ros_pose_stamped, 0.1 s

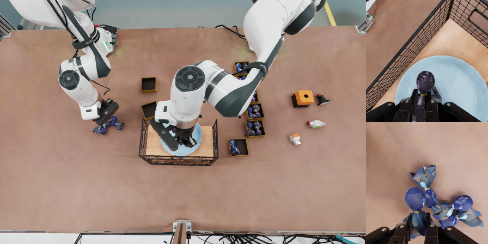R 460 -379 56, -2 -2 -100, 81 -59 0, 22. L 641 7 231, 15 -10 -98, -77 -63 -5, 18. Camera 825 29 934, -35 -2 -94, 0 100 -2
right_pose: {position: {x: 0.4596, y: -0.3785, z: 0.0561}, orientation: {x: 0.892, y: 0.453, z: -0.011, w: 0.006}}
right_gripper: {position: 0.0223}
left_pose: {position: {x: 0.6410, y: 0.0068, z: 0.2308}, orientation: {x: 0.899, y: -0.428, z: 0.089, w: 0.012}}
left_gripper: {position: 0.0177}

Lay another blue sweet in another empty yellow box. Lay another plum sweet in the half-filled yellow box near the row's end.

right_pose: {position: {x: 0.4515, y: -0.3777, z: 0.0873}, orientation: {x: 0.891, y: 0.454, z: -0.004, w: -0.001}}
right_gripper: {position: 0.0000}
left_pose: {position: {x: 0.6328, y: 0.0078, z: 0.2516}, orientation: {x: 0.899, y: -0.428, z: 0.085, w: 0.022}}
left_gripper: {position: 0.0002}
